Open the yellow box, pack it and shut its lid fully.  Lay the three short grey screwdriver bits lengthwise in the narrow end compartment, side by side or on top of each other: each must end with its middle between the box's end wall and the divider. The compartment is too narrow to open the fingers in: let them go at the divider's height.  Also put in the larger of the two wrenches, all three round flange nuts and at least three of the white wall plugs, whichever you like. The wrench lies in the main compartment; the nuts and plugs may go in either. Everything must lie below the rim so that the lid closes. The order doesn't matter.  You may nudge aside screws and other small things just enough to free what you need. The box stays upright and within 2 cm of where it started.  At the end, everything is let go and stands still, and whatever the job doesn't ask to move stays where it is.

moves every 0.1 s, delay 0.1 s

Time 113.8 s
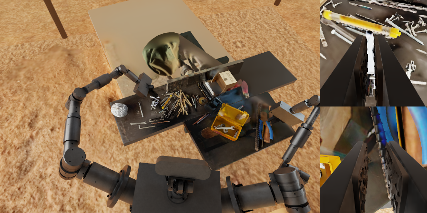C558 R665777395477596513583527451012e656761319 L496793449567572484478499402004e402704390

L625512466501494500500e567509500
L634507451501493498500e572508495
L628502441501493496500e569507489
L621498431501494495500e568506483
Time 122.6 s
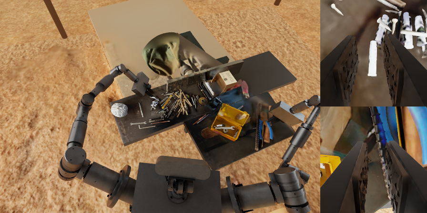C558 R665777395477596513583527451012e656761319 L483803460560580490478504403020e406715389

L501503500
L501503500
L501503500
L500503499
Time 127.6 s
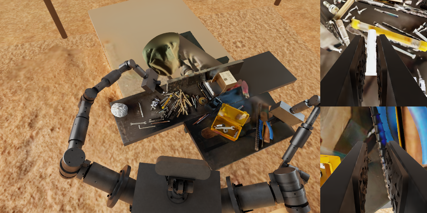C558 R665777395477596513583527451012e656761319 L507790456560579490483500401007e416705390

L653491441498495499500e593489484
L650489426499495499500e595488473
L637491417501495499500e589489463
L614493418501496499500e576491458
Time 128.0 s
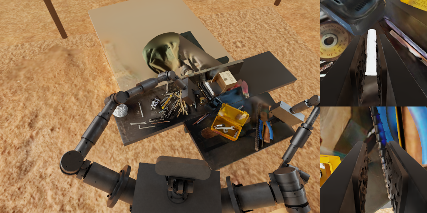C558 R665777395477596513583527451012e656761319 L569786431562578493493497400007e452702383

L592496423502497499500e565494456
L566499438502498499500e545495464
L538501459501499499500e527498476
L514500485e509498492
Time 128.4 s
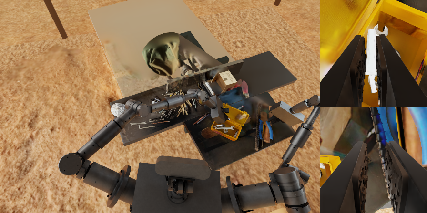C558 R665777395477596513583527451012e656761319 L604786400564577496497498400007e476699367

L502499497
L500500500
hold
hold
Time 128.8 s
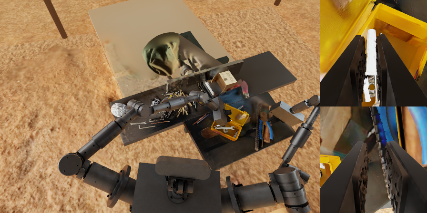C558 R665777395477596513583527451012e656761319 L605786399564577498498498400007e478699366

hold
hold
L500506500
L500512500
L499515500
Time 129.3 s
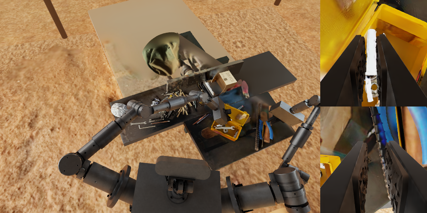C558 R665777395477596513583527451012e656761319 L605786400564577498499499400007e478700366

L499516499
L500515499
L500515499
L500515498
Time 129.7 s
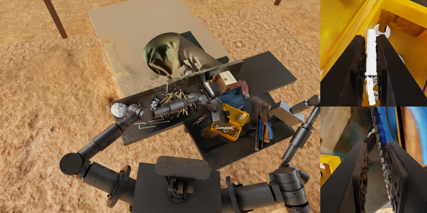C558 R665777395477596513583527451012e656761319 L605792401564577499499499400007e479707364

L500515499
L500515499
L500515498
L500516498
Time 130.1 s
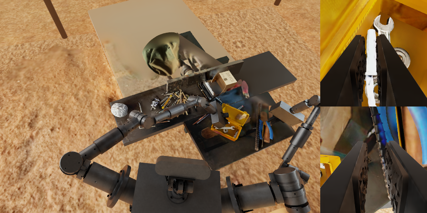C558 R665777395477596513583527451012e656761319 L605798401564577499500499400007e480715360

L500516498
L500510498
L500502501
L500500501500501501508
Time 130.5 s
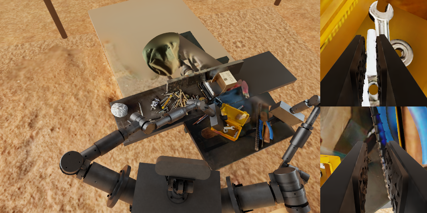C558 R665777395477596513583527451012e656761319 L605803400564576499500499400007e481720356

L501500501500501501508
hold
hold
hold
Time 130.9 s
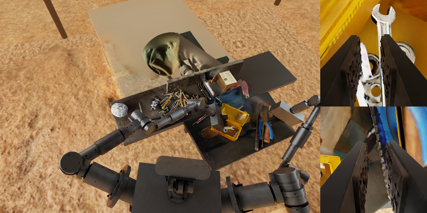C558 R665777395477596513583527451012e656761319 L605803400565576499500499400014e482719356

hold
L500494501e498497503
L500488501e496484510
L499487499e494460520
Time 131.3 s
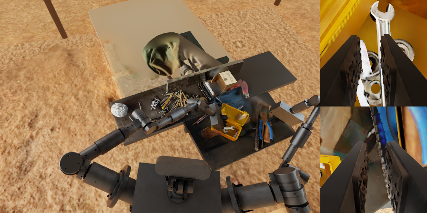C558 R665777395477596513583527451012e656761319 L605802399563577498498499400014e483716356

L498486495e494459519
L496486498
L495488498
L494490498
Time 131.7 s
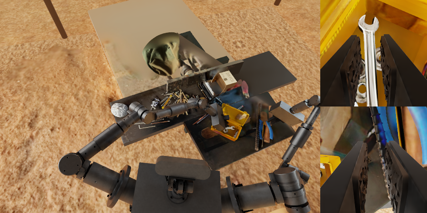C558 R665777395477596513583527451012e656761319 L605797396564577497497498400014e481703362

L493490499
L492491499
L492492500
L492493501
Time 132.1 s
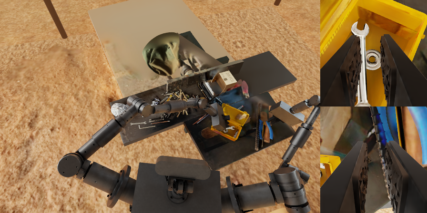C558 R665777395477596513583527451012e656761319 L604791392564577497497498400014e479693365

L491493501
L492498504
L493503508
L494506509500497501500
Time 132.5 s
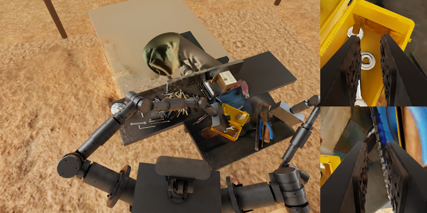C558 R665777395477596513583527451012e656761319 L603787390564577497496499400014e478687366

L494507508500497501500
L493507508
L493507509499498502500
L496504505
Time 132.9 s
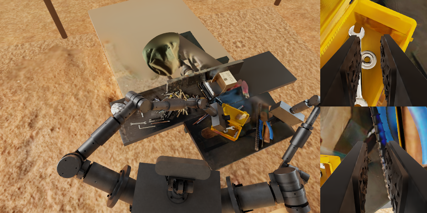C558 R665777395477596513583527451012e656761319 L602788391564577497497499400014e478686366

L498502502
L498501502
L499501501
hold
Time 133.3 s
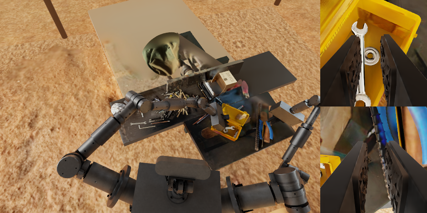C558 R665777395477596513583527451012e656761319 L602788392564577498498498400014e478686366

hold
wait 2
L495500505e495500505
L481499518498502499500e482502517
L460499536496503498500e463506532
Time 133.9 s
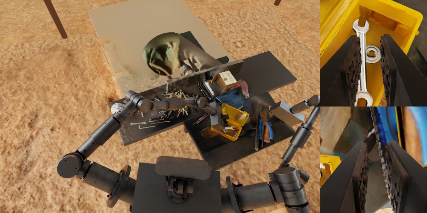C558 R665777395477596513583527451012e656761319 L600788394564577497497498400014e475687368

L437501553494504498500e443512543
L416502562494505496500e426517545
L392507569496505495500e408521543
L373511569498504495500e397524533
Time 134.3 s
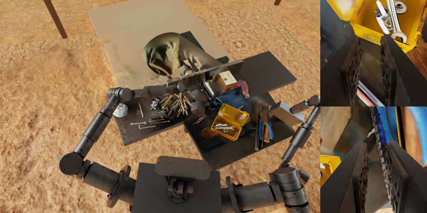C558 R665777395477596513583527451012e656761319 L571788416567573486488493401014e451692384

L359515561499504495500e393524520
L353516550501503495500e395521506
L358514535503502497500e403515494
L375511521504502498500e419509487
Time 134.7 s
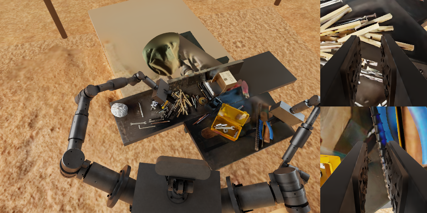C558 R665777395477596513583527451012e656761319 L514793439571568483480495402014e410700391

L402507512503502499500e441505486
L439505506e466503490
L476503501e486502495
L496500500
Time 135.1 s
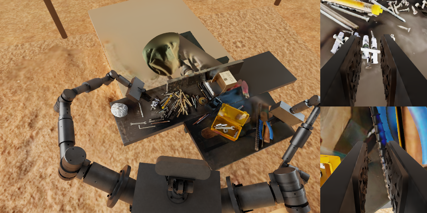C558 R665777395477596513583527451012e656761319 L478796445571569484479499402014e386702387

hold
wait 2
L501504499
L501508497
L501508496
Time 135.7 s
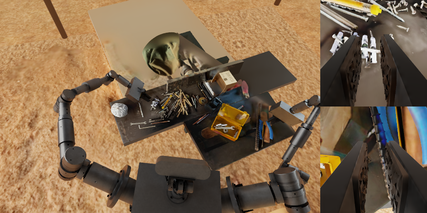C558 R665777395477596513583527451012e656761319 L479796444571568484478499402014e386702387

L500508497
L500507497
L501507497
L501506498500499500500
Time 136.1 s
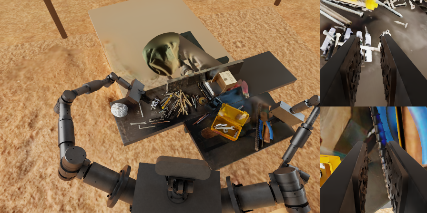C558 R665777395477596513583527451012e656761319 L479799443571568483478499402014e386704387

L501505498
L500504498
L500504498
L500504498
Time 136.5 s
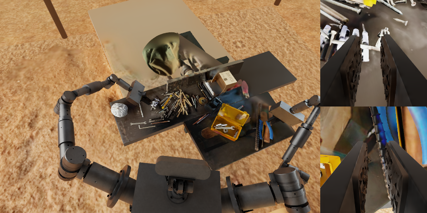C558 R665777395477596513583527451012e656761319 L479801442571568484479499402014e386705386

L500504499
L500503499
L501503499
L501503499
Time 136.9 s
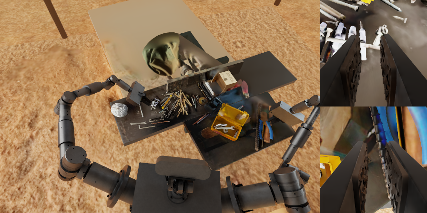C558 R665777395477596513583527451012e656761319 L479803441571568484479499402014e386706386

L500503498
L500502499
L500502499
L500503499
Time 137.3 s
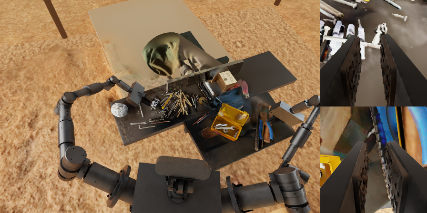C558 R665777395477596513583527451012e656761319 L479804441571568484479499402014e386706386

L500503499
L500502499
L500502499
L500503499
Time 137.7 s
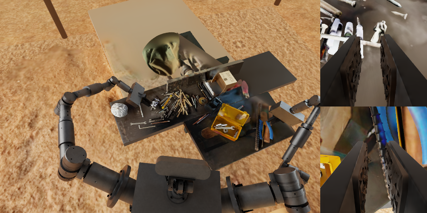C558 R665777395477596513583527451012e656761319 L479805440571568484479499402014e386707386

L500503499
hold
hold
hold
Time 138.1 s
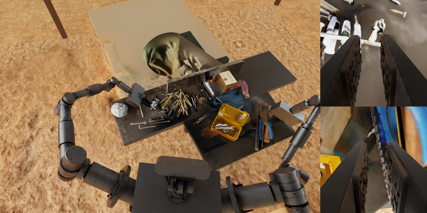C558 R665777395477596513583527451012e656761319 L479806440571568484479499402014e386708386

hold
L501504501
L502509502
L502508503
L502504505
L502501506
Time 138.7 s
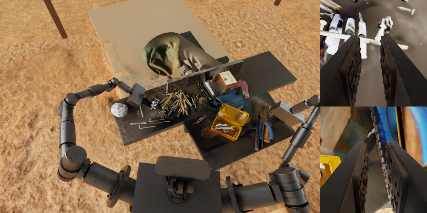C558 R665777395477596513583527451012e656761319 L480808442572568484479499402014e388710386

L503501506
L506501503
L508500499
L507500498
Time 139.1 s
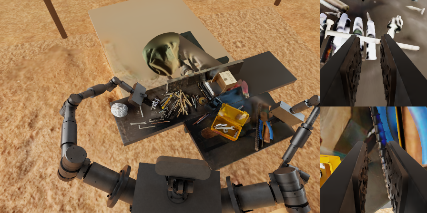C558 R665777395477596513583527451012e656761319 L482808443572568484479499402014e391711387

L507501498
L506503498
L504504499
L501503499
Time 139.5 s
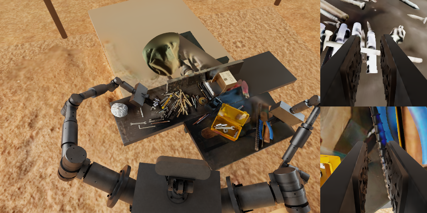C558 R665777395477596513583527451012e656761319 L485808442572568484479499402014e392711387

L501502499
L500500500500500500490
L500500500500500500490
hold
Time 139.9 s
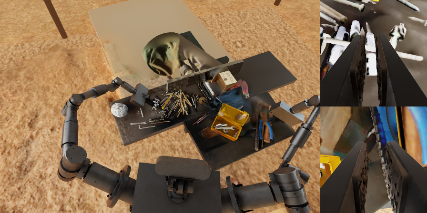C558 R665777395477596513583527451012e656761319 L485809442572567484479499402007e393712387

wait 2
L494499501
L490498502
L492499502
L494496501
L494491501
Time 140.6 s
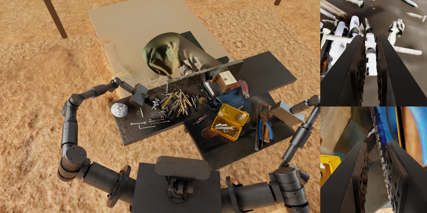C558 R665777395477596513583527451012e656761319 L484809442572567484479499402007e392711387

L496488501
L499487501
L500486501
L500486501
